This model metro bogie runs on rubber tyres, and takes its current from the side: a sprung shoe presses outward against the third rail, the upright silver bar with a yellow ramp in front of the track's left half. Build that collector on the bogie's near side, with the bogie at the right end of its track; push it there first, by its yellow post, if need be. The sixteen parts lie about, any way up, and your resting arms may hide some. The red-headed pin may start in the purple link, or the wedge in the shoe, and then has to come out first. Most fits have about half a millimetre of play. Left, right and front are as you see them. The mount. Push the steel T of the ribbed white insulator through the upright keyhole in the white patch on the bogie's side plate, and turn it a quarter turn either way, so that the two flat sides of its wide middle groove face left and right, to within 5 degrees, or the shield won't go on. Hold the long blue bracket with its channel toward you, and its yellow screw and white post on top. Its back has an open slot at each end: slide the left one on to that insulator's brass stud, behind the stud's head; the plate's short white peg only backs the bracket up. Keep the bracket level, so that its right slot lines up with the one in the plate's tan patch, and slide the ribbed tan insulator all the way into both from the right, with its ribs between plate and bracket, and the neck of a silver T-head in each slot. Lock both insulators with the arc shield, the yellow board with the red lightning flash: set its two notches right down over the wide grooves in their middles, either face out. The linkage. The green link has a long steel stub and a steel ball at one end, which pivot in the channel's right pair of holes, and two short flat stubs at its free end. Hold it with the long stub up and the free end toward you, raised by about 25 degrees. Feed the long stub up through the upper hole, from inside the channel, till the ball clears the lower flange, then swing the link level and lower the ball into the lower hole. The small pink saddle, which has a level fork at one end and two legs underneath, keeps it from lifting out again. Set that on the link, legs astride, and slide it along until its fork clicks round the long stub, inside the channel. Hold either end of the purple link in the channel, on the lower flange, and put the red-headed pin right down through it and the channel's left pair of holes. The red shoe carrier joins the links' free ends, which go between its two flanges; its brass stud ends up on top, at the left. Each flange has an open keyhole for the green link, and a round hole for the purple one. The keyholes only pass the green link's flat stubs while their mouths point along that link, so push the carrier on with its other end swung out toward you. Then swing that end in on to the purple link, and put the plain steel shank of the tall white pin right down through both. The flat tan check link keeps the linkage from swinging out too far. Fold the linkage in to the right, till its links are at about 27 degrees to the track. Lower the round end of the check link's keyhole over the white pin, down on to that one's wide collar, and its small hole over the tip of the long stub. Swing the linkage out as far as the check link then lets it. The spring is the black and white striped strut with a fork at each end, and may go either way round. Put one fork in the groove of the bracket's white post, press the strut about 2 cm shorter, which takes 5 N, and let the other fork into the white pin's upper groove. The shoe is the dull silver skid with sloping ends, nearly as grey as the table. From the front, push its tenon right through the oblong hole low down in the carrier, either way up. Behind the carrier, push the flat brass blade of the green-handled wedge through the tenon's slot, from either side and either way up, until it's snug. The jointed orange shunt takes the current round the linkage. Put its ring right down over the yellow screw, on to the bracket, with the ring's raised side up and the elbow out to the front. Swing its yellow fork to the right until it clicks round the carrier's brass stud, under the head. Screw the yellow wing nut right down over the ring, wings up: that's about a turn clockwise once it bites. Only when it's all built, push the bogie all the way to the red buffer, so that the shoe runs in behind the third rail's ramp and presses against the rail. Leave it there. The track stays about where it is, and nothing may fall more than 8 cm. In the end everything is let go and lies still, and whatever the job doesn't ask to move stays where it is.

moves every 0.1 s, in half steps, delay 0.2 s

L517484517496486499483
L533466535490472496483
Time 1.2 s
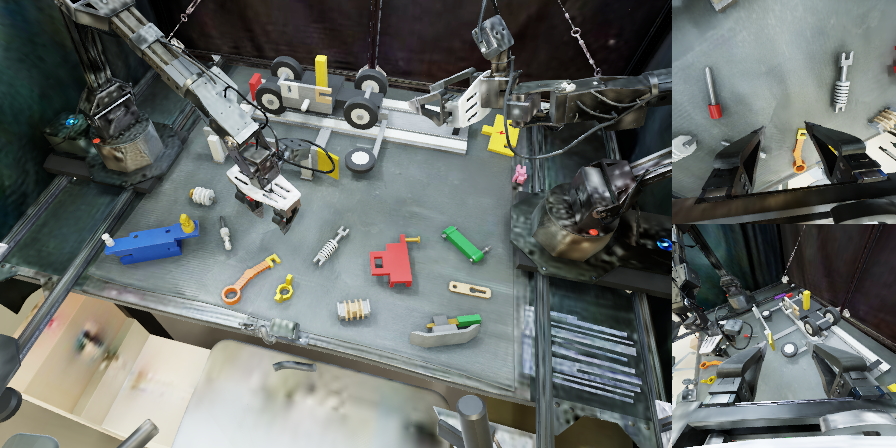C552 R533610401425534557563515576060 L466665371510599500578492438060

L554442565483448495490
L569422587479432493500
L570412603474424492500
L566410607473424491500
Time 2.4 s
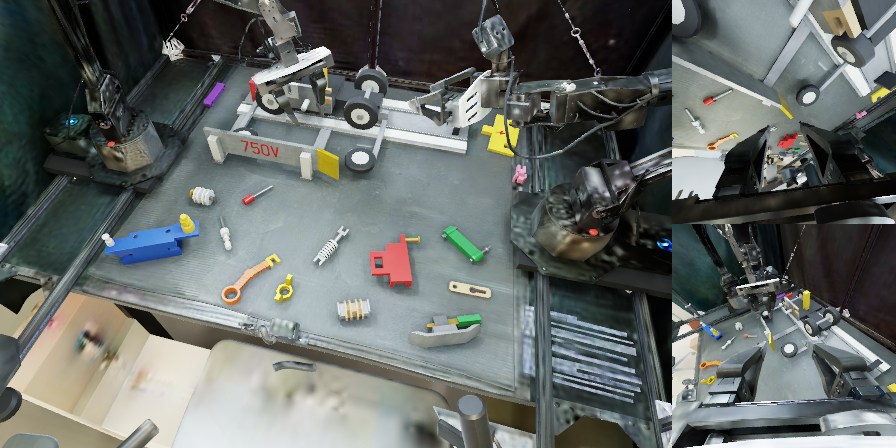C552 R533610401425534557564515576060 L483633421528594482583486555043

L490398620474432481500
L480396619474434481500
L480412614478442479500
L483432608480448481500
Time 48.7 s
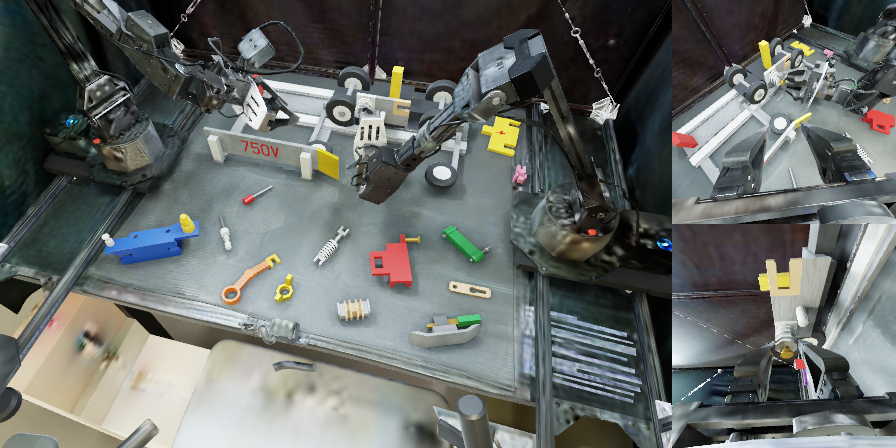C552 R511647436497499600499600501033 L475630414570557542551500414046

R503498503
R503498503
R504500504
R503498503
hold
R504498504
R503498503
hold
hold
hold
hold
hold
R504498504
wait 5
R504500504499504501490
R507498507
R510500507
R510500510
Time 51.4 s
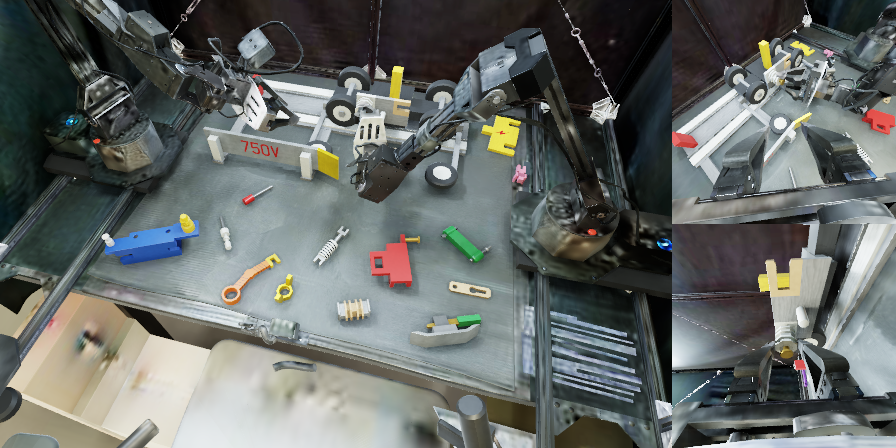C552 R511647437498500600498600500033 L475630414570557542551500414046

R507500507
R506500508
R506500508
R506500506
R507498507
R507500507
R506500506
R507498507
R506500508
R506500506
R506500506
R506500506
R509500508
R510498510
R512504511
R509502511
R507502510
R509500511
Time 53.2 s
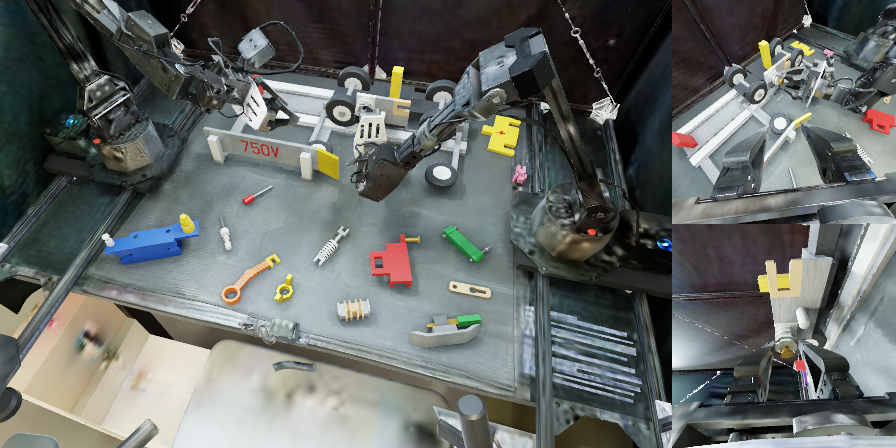C552 R511647438498500600498600500033 L475630414570557542551500414046

R509500508
R506500508
R506500508
R506500508
R506500508
R506500508
R506500508
R506500508
R506500508
R506498508
R506500508
R506500508
R506498508
R506500508
R506500508
R506500508
R501494501498500487490
R496488496495498476490
R491484497494498469490
R487484496494496466490
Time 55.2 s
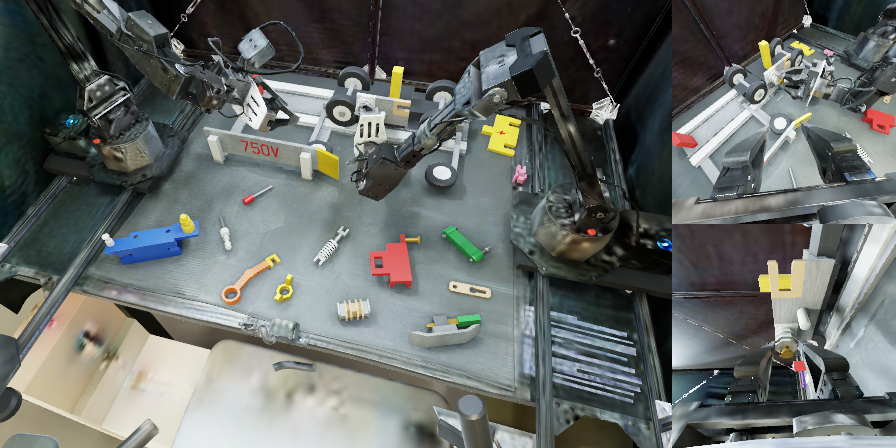C552 R511647438498502600506600498033 L475630414570557542551500414046

R489484497494496466490
R487484499494496466490
R490484502492498465490
R495484509492500465490
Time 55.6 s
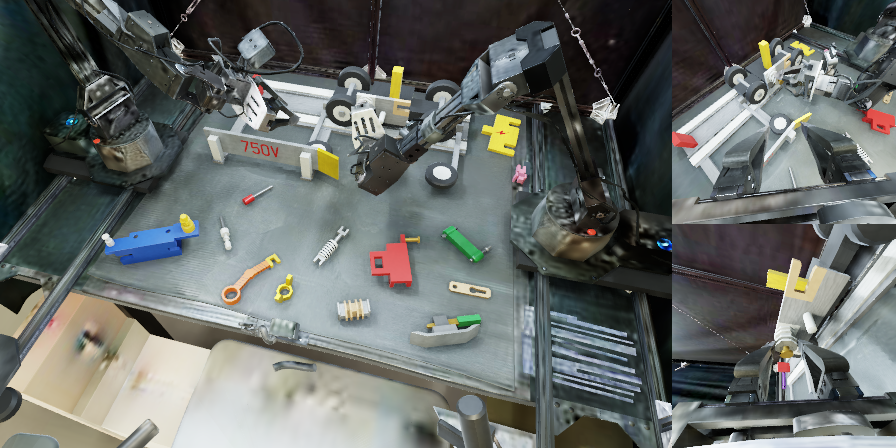C552 R511646438499509600530595492033 L475630414570557542551500414046

R495484509492500465490
R493484507492500465490
R493484507494500466490
R493484507494500466490
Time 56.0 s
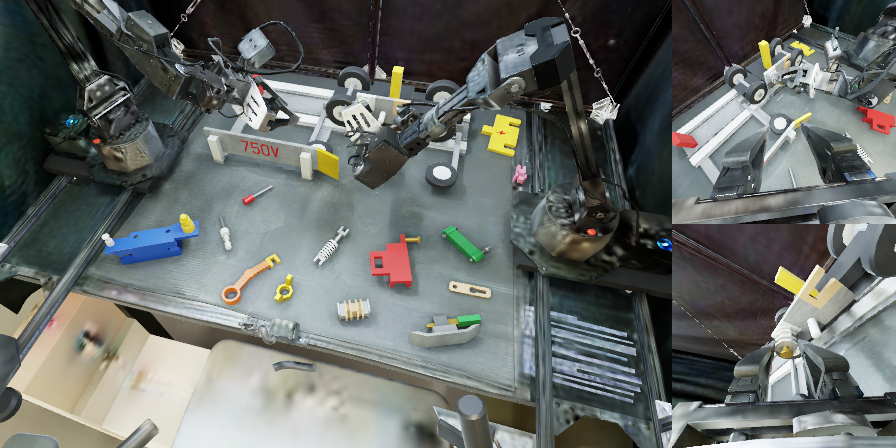C552 R511646438503515599554583486033 L475630414570557542551500414046

R493482507494500466490
R493484507492500465490
R494490506492500465490
R496498507492500462490
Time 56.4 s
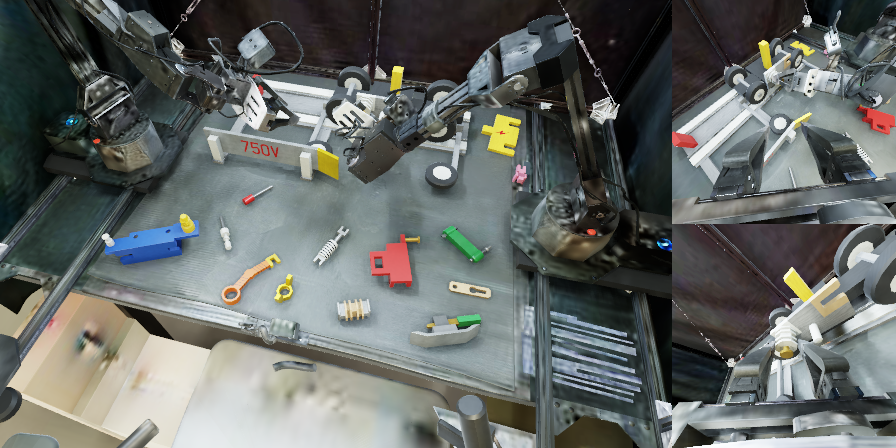C552 R511646438508521597575563480033 L475630414570557542551500414046

R494498506493500463490
R494496506493500463490
R496496507493500463490
R496496507492500462490
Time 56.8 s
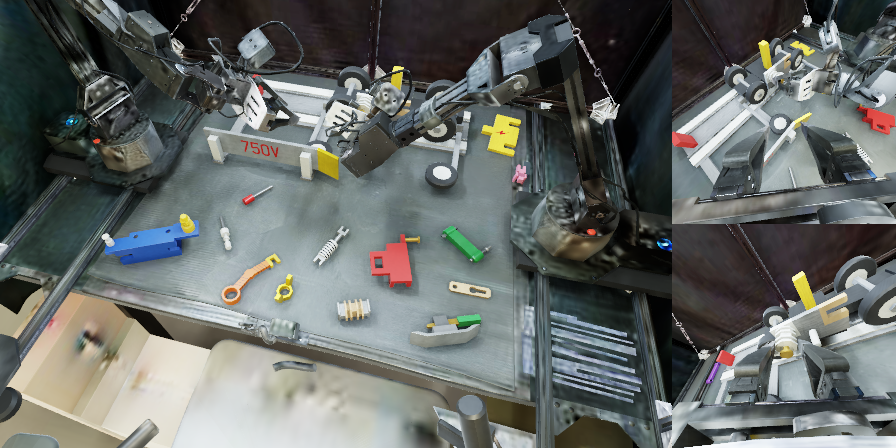C552 R511646438513525596587544477033 L475630414570557542551500414046

R496498507493500461490
R496496507495500462490
R496494507495500465490
R496496507495500465490
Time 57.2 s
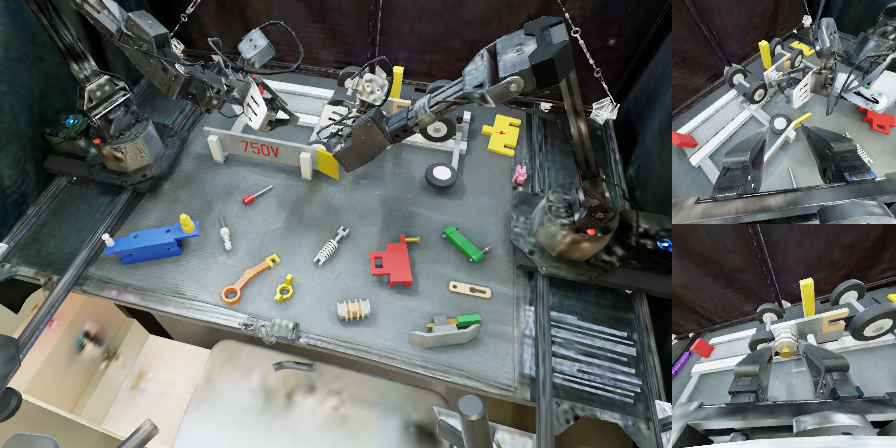C552 R511646438519527594595518476033 L475630414570557542551500414046

R500498506499500477490
R504502504503500489490
R504502504
R503502506
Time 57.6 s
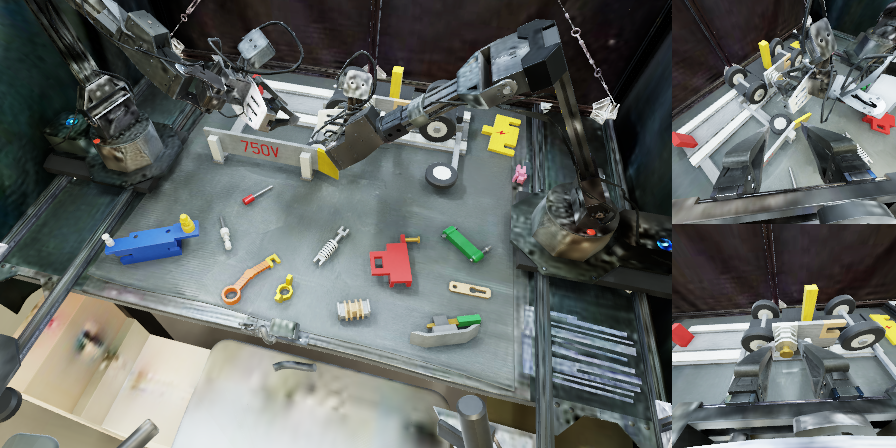C552 R511646438523528593597502476033 L475630414570557542551500414046

R502500504
R503502506
R502500504
R503500506
R502502504
R503500506
R503500506
R503500506
R503500506
R503502506
R503500506
R502500504
R503500506
R499498504503500500490
R496498502501500501490
R493494502502500504526
R494496503500500503526
R492496500501498501519
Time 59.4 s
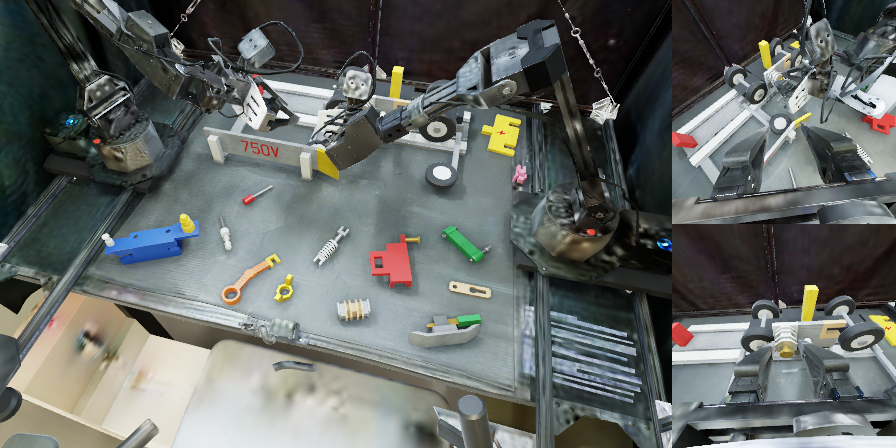C552 R512646438524528593597502475039 L475630414570557542551500414046

R480494489503494503500
R476494485502492504500
R474496484503492503500
R474494484502492504500
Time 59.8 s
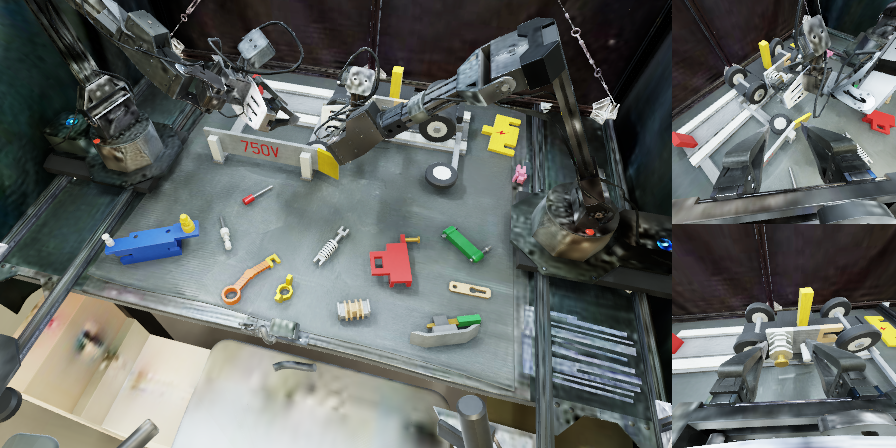C552 R514646440527528592596501472058 L475630414570557542551500414046

R465484467502490504500
R461476451502488507500
R457474440502488507500
R457470435503488508500
R463476449502490507500
R468478456502492507500
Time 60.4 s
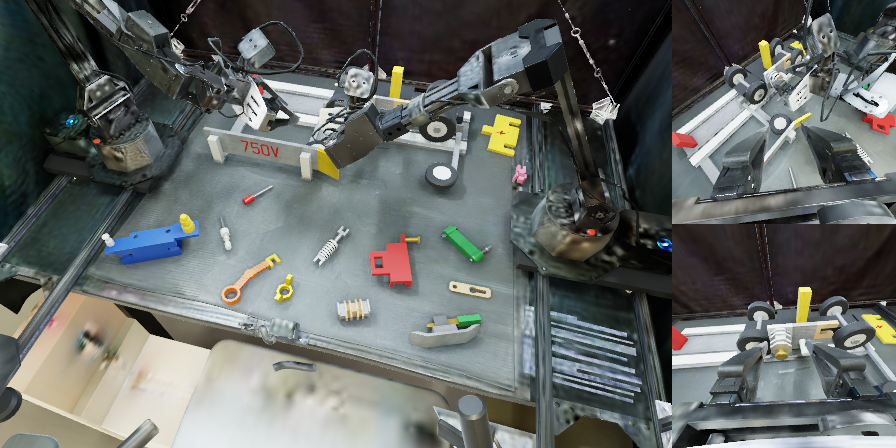C552 R512644435526528592596502473058 L475630414570557542551500414046

R469478460502492507500
R468478458503490506500
R468480464502490507500
R474486475502490504500
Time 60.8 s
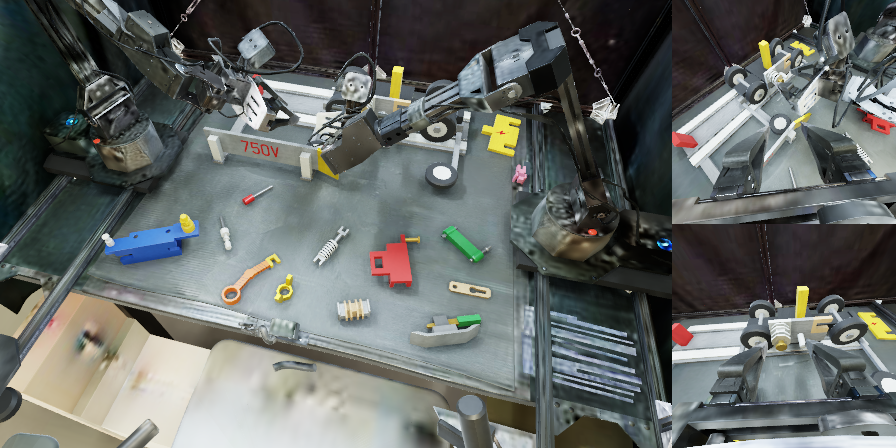C552 R512643431526528592596502472058 L475630414570557542551500414046

R480492484502492504500
R483496486501492501500
R486502486501492501500
R486502486501494501500
R484500485501492501500
R483500486501492501500
R483500486501492501500
R483500486501492501500
R484500485501492501500
R484500485501492501500
R484500485501492501500
R484500485501492501500
R484500485501492501500
R483500486501492501500
R484500485501492501500
R486502486503494500500
R486500486501494501500
R486498486501494501500
R486500486501494501500
R486500486501494501500
R486500486501494501500
R487500488501494501500
R488502489
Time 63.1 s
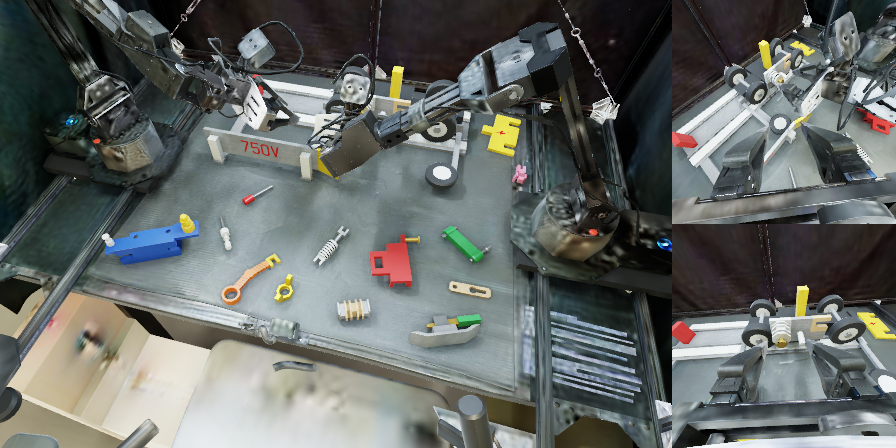C552 R511643430526528593596501473058 L475630414570557542551500414046

R488502489
R488502489
R487500490
R490500490
R488500489
R488502489
R488502489
R490502490
R490502490
R484474482507486507490
R481448474512478514490
R480402472520468528494
R482372475526462536500
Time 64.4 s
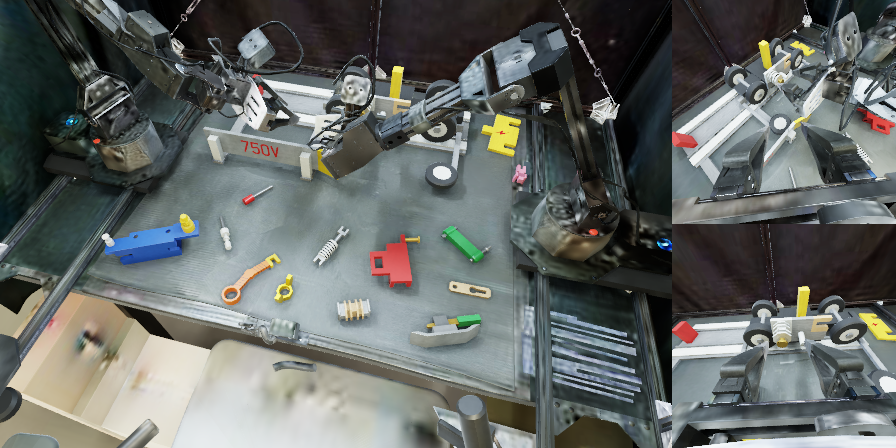C552 R510641429521525594597504477049 L475630414570557542551500414046

R466364478522458543500
R448372476514454546500
R423376482503452549500
R403376485496452551500
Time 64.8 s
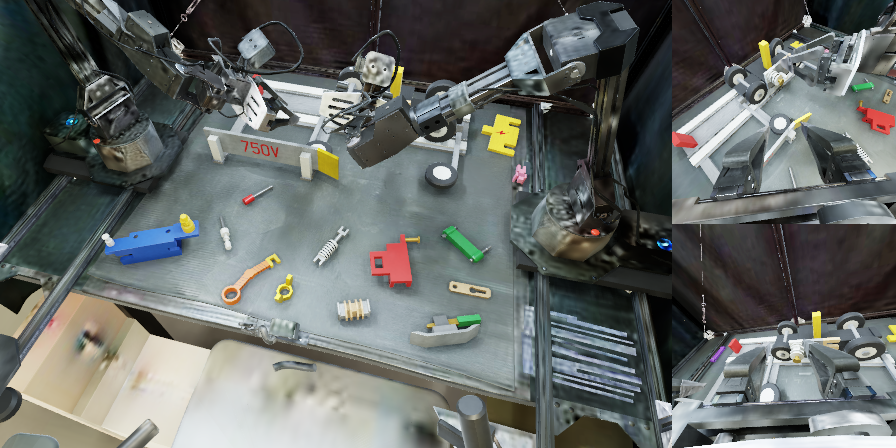C552 R506619427495515599595530501049 L475630414570557542551500414046

R399370481493452548500
R403362474494452547500
R420354465497454541500
R431348456500454538500
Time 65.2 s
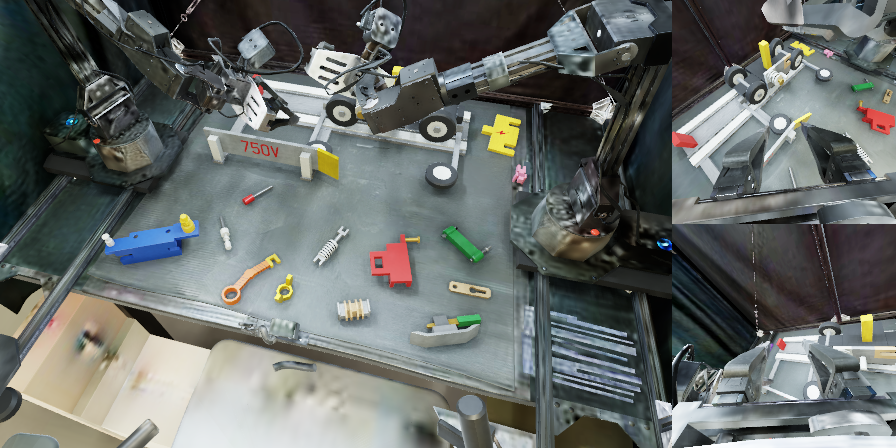C552 R489597424461512591578558526049 L475630414570557542551500414046

R439358448502452535500
R439368439502452532500
R437394418503450523500
R435414397506446517500
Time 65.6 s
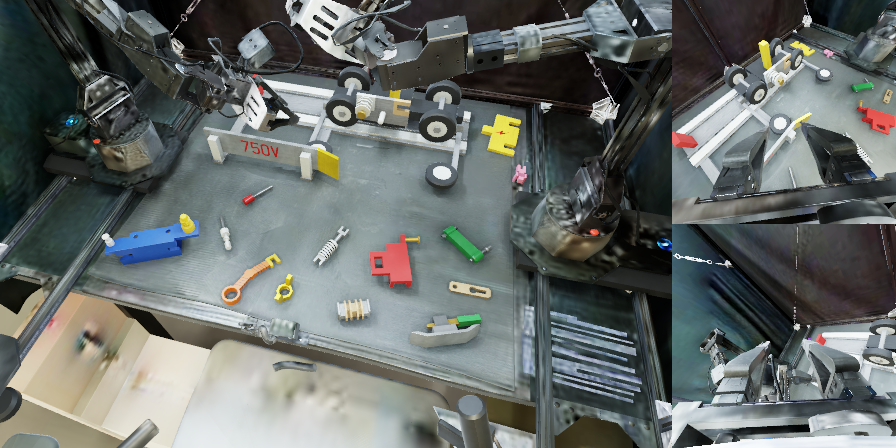C552 R479576417436503577556571543049 L475630414570557542551500414046

R432464383506446506500
R429502372507444496500
R430526362510444490500
R431542355510442487500
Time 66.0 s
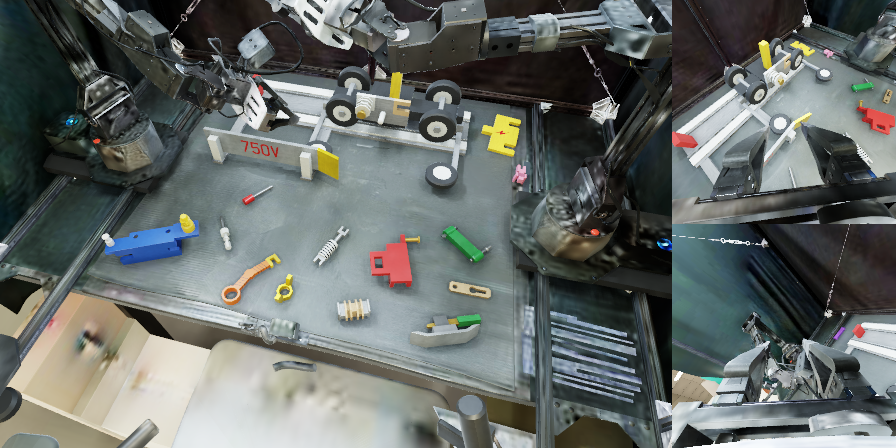C552 R470571403419500558541571557049 L475630414570557542551500414046

R443560349509444481500
R454570346509444479500
R469578347508446477500
R479582348508446474500
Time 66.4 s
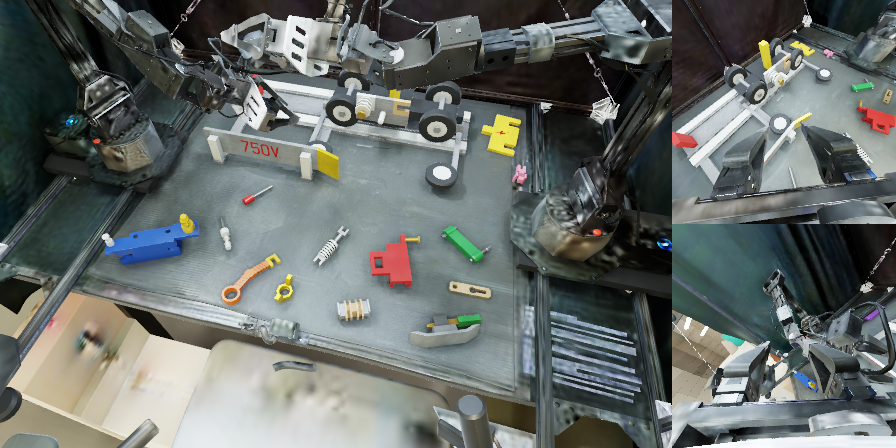C552 R460578380405505530526565571049 L475630414570557542551500414046

R492576363506452476500
R500574381507460479500
R525606347510446466500
R546644306513430452500
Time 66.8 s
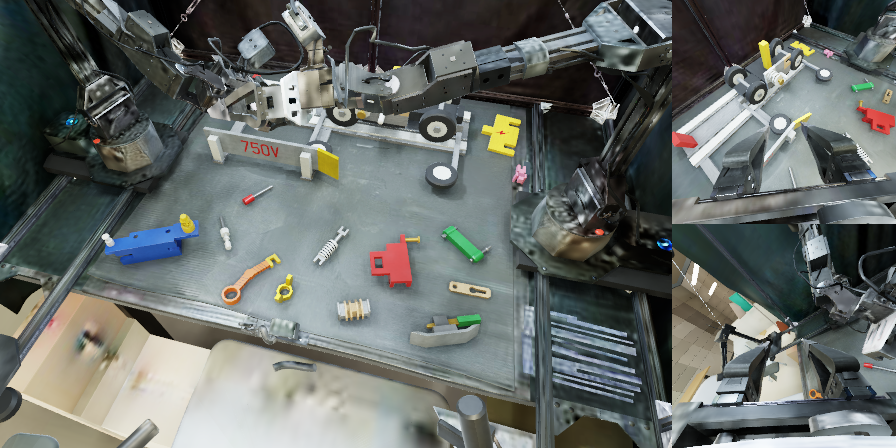C552 R458590359402518504514560579049 L475630414571557542551500414046

R547626329510438457500
R542592380511458469500
R549584408512464470500
R561596409513462466500
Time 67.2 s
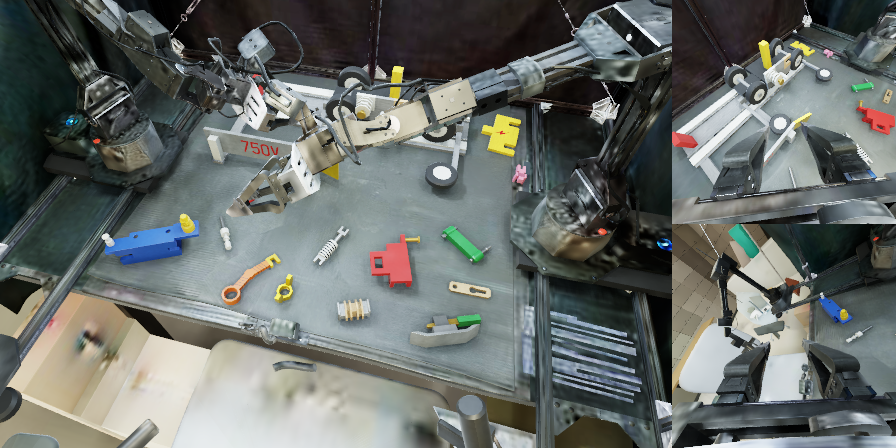C552 R464609333412540474499554584049 L475630414571557542551500414046

R580606402515458461500
R590606403515456459500
R600606413514458456500
R607606425517460456500
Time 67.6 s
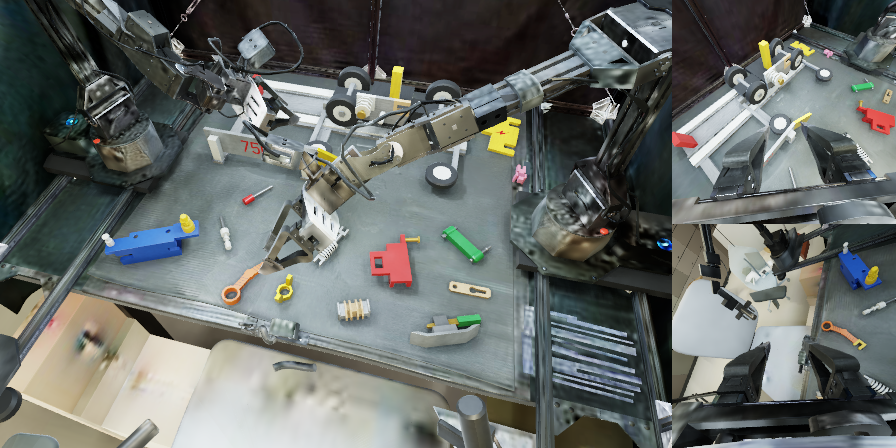C552 R476625320430559460491548587049 L475630414571557542551500414046

R616604439520462453500
R623600449523462453500
R628592470527464451500
R630590485531466453500
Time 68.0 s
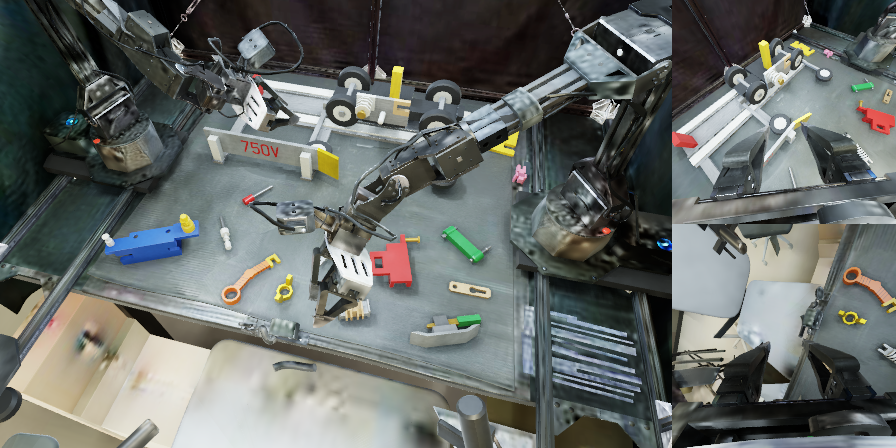C552 R494643311458580456484541590049 L475630414571557542551500414046

R598568522540480466500
R566548552546492480500
R520526580550504500500
R491508594553510514500
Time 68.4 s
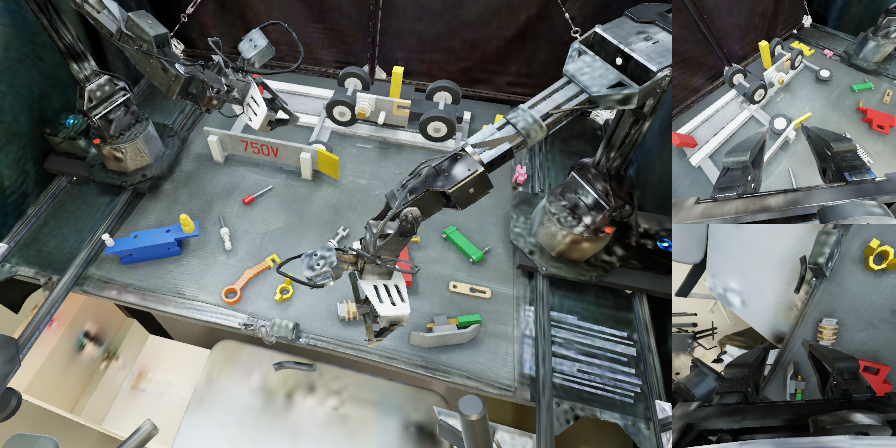C552 R511655315482594473481524595049 L475630414571557542551500414046

R479512563534506516500
R481530532517502508500
R487520507504500504500
R494506503501500501500
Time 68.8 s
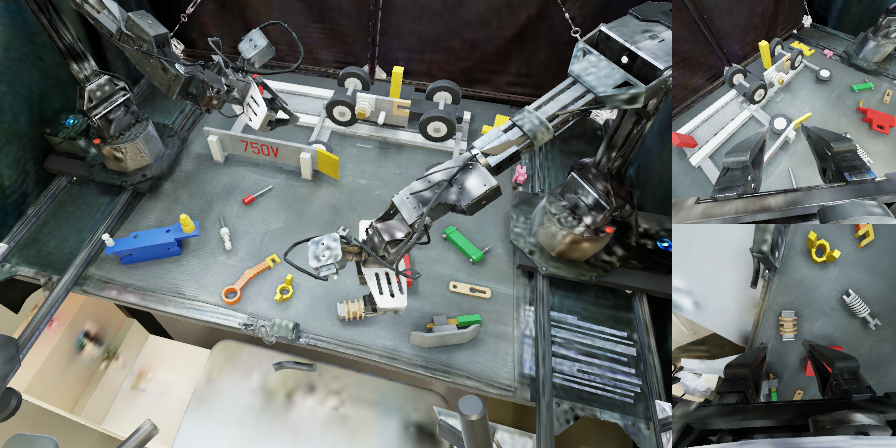C552 R508658328474597495486501599049 L475630414571557542551500414046

hold
hold
R503500494
R503502494
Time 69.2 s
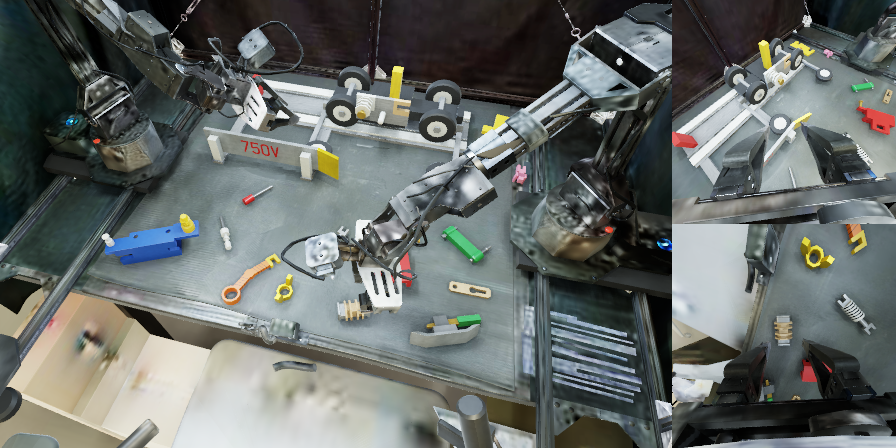C552 R507659329473596496486500599049 L475630414571557542551500414046

R501500493
R503502494
R503500494
R503502494
R503502494
R503502494
R501502496
R503500494
R503502494
R503502494
R503502494
R494518492
R487530488
R487526490
R486522489
R486520489
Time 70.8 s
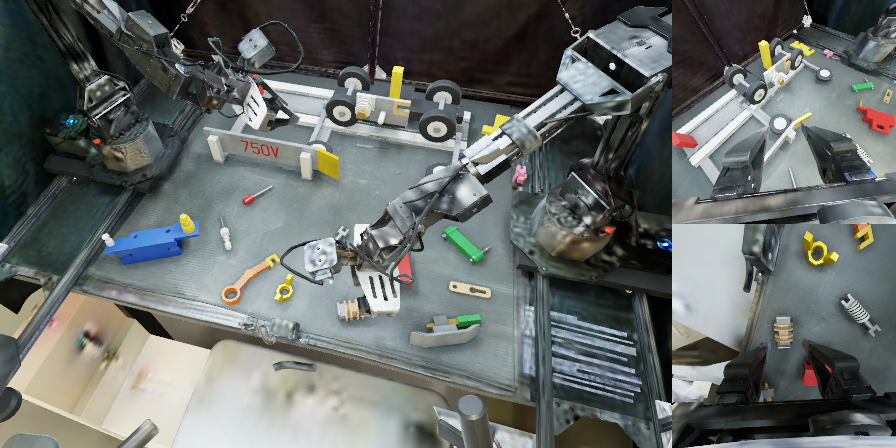C552 R506663329474597497486500599049 L475630414571557542551500414046

R486520486
R487514488
R488510489
R487510490
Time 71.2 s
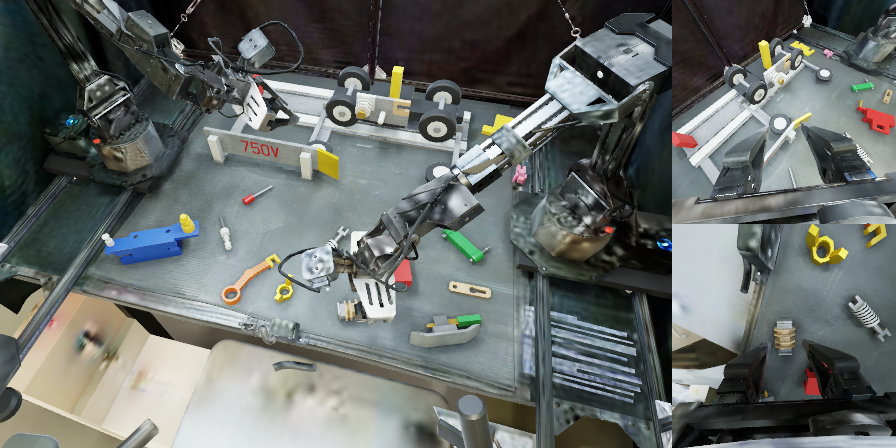C552 R505667328475597497486500599049 L475630414571557542551500414046

R488512492
R490508490
R493500493
R497496497
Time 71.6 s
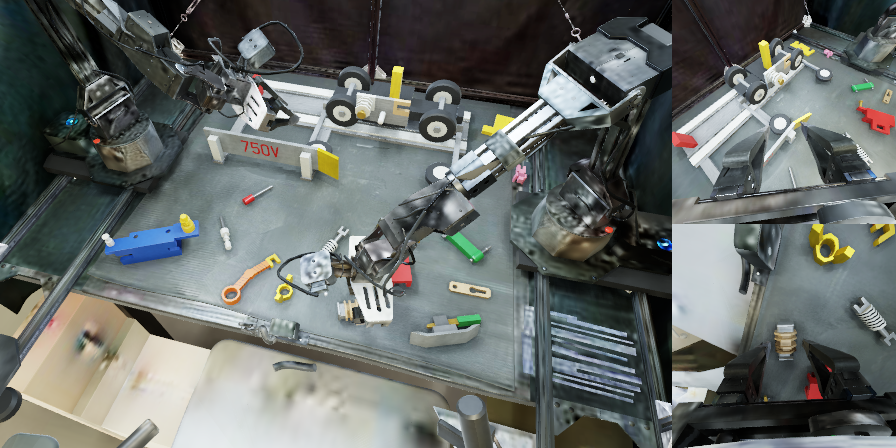C552 R505669328475597497486500599049 L475630414571557542551500414046

R497496497
R496494496
R497494497
R498496496
R498496496
R497496497
R499496499
R498496496
R499496499
R498496496
R497496497
R498496496
R498496496
R497494497
R498496496
R493486496497500503500
R486478495496502504500
R487478493
R487480493
R490488496
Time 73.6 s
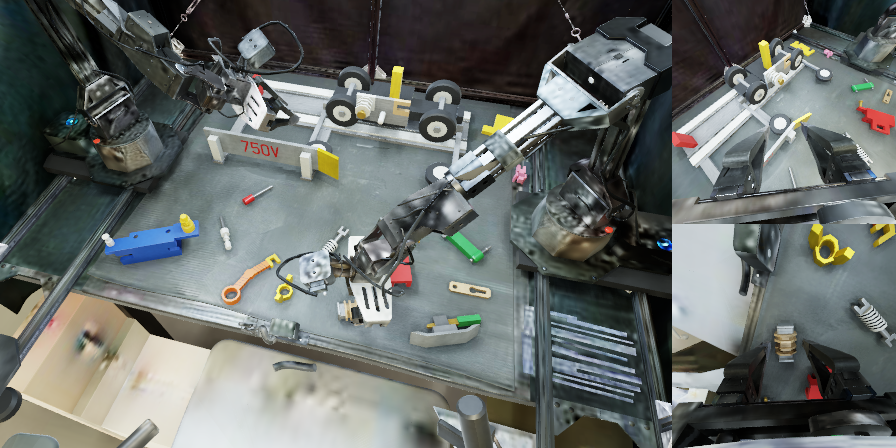C552 R504668328474596496487500599049 L475630414571557542551500414046

R496496499500500500500
R500500497
R500500497
R500500497500500500471
R500500497500500500471
R501502499501500499483
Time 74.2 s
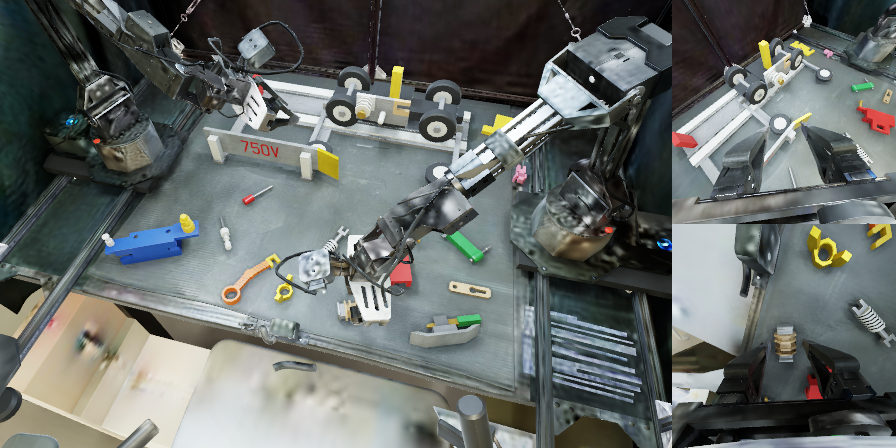C552 R504668328474596496487501599037 L475630414571557542551500414046

R501500499501500499488
R500500497500500500488
R501500496500500500488
hold
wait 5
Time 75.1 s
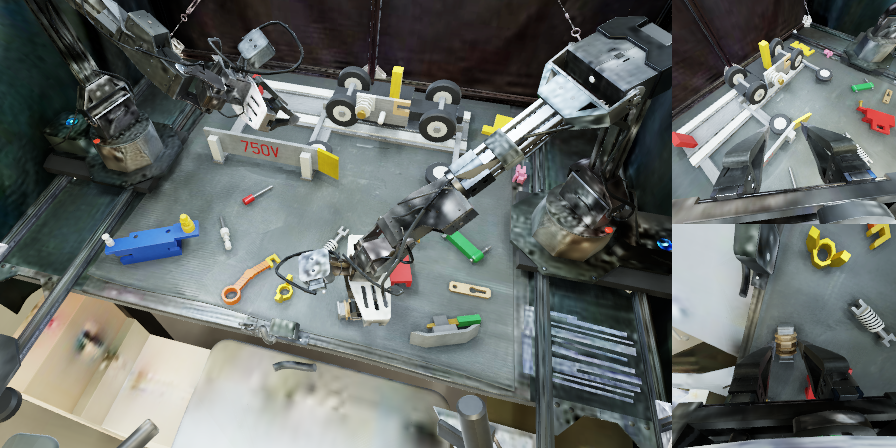C552 R504668328474597497487500599033 L475630414570558542551501414046

hold
R497474497 L495472509497500503500
R491446495499500501490 L488444516496500507500
R489408495 L475424523495504514500
R487380493497498506490 L461426526493508521500
R469408521507502504490 L454428517491518521500
R453446549516508501490 L451426505486524520500
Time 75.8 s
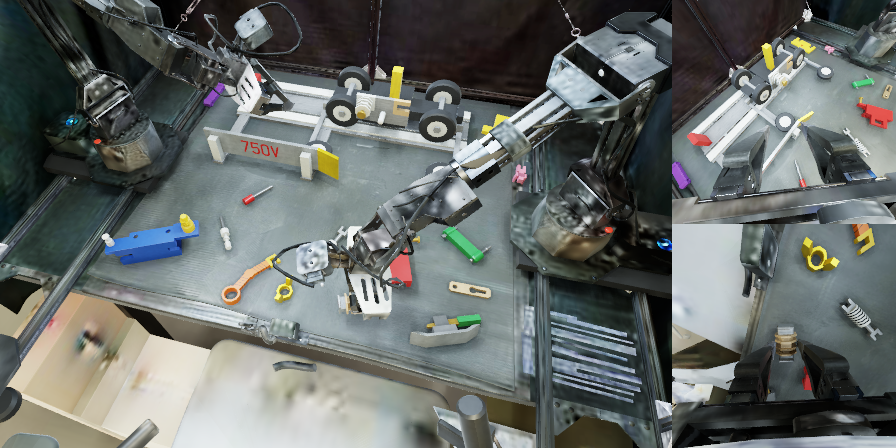C552 R504658328475597497487500599033 L471620417566564539547506412046

R434486587527516501490 L449424490485532516500
R419512617533522501490 L449422481485538513500
R417520631537524502490 L447416472486546506500
R421520635537524502490 L445412465486552500500
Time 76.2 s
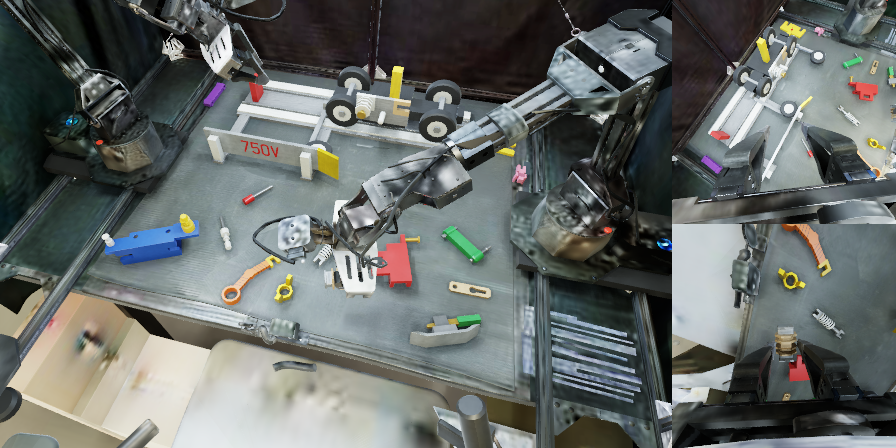C552 R494654343476596515496483599033 L460606417563575520524506403046

R430516638538524500490 L442404456487558490500
R434512639538524503490 L439400451490562485500
R442510633535524503490 L452416457493550485500
R449512623533522503490 L464436466494538486500
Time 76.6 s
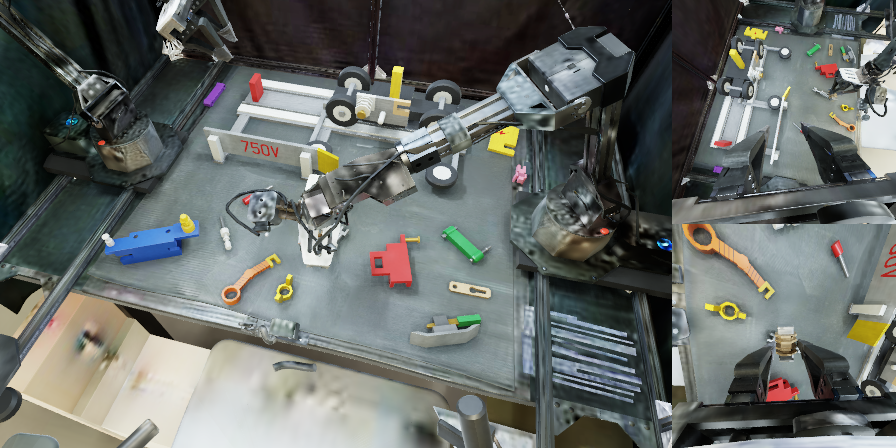C552 R484657363480591537508464593033 L450592411567574495491502400046

R460514597527516504490 L482476478496520496500
R469514579521514504490 L495506487497508503500
R484522551514508502490 L504510493
R495528531508504500490 L504510496
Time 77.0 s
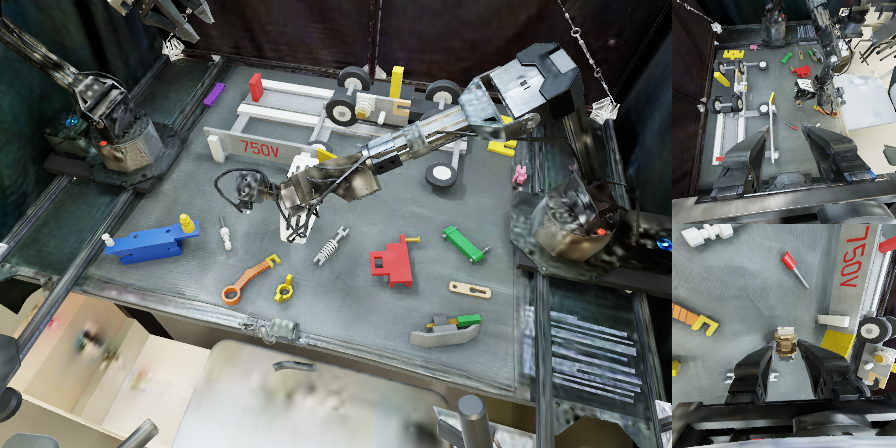C552 R477662382484583554518448584033 L445586407569570483476501403046

R498528517 L504510496
R499528510 L506510497
R499514510 L504510496
R497500509 L504510496
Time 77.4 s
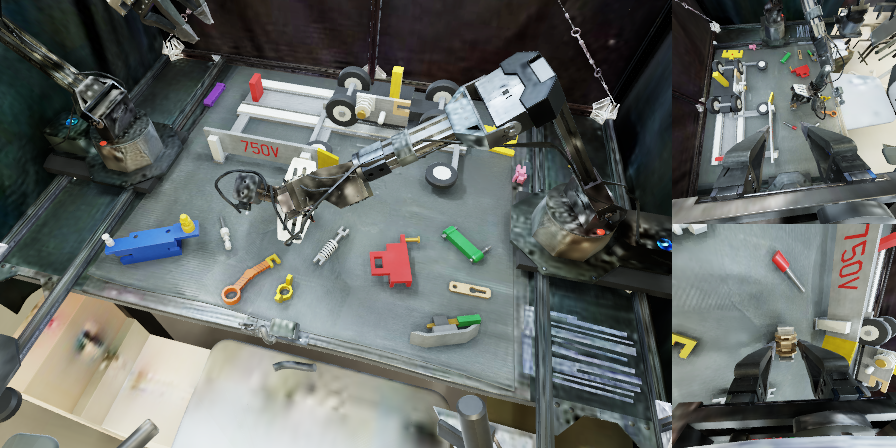C552 R476667383485581556519447582033 L445586407569570483476501403046

R497494509 L504510496
R497494509 L504508496
R496494507 L506510497
R497494509 L506510497
R497494509 L504510496
R495494509 L506510497
R496494510 L504510496
R497494509 L504510496
R495492509 L506510497
R496492507 L504510496
R495494509 L506510497
R496492507 L506510497
R496492507 L504510496
R495492509 L506510497
R495492509 L506508497
R494492506 L506510497
R489480509502502507490 L506508497
R482468510500502511490 L506510497
R485470510500502508490 L504508496
R486470506500502508490 L504510496
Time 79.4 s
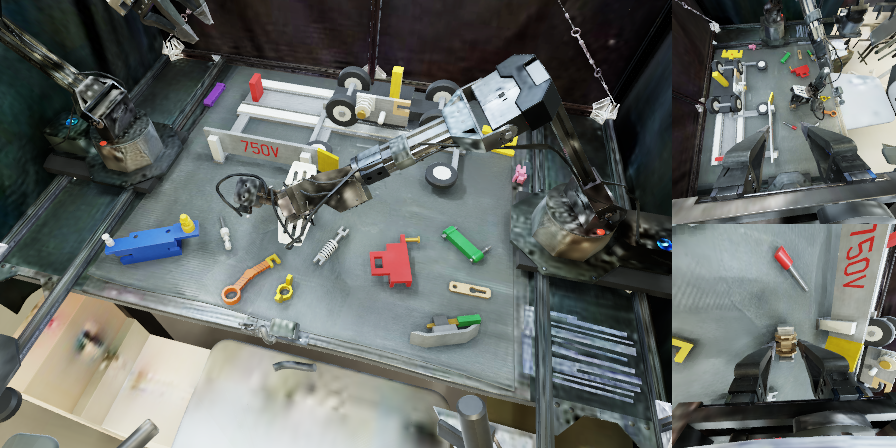C552 R476667384485581557519446582033 L445586407569570483476501403046

R492478506500502506490 L504510496
R496484504500502503490 L504510496
R499492504 L506510497
R500496503501500501490 L506510497
R501498501 L506510497
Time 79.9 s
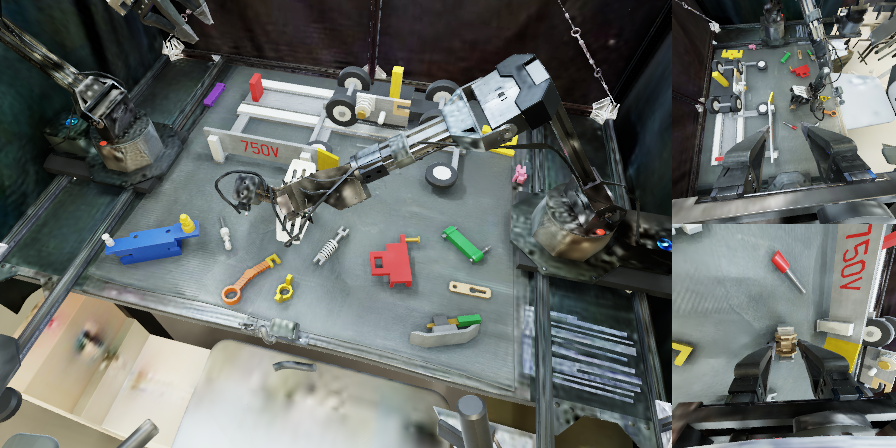C552 R476667384485581557520446582033 L445586407569570483476501403046

L506508497
R503498503 L506510497
R503498503 L506510497
L504508496
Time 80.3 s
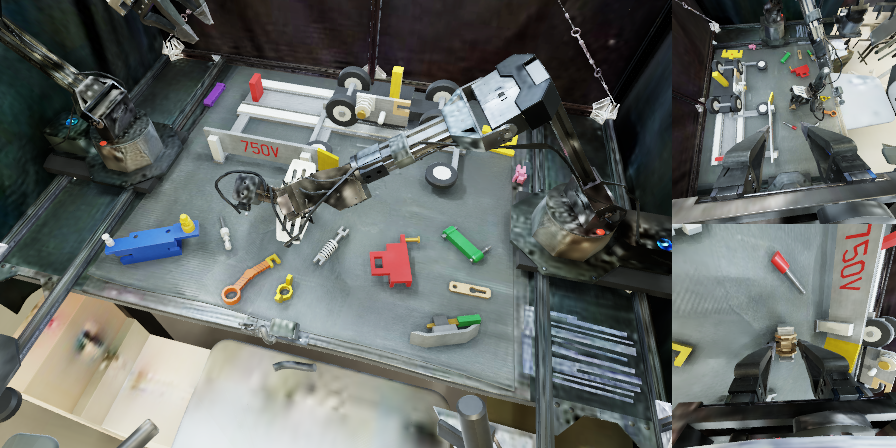C552 R476667384484581557520446582033 L445586407569570483476501403046

R503498503 L506510497
R503496503 L506510497
R503496503 L506510497
R501496501 L506510497
R501494501 L506510497
R502498504 L506510497
R503496503 L506510497
R503496503 L506510497
R503498503 L506510497
R502496504 L504508496
R501496501 L504510496
R501500501500500500490 L504510496
R504506501 L506508494
R506510503 L504508496
R506510503 L506510497
R503504503 L504508496
R500500500 L506508497
L506510497
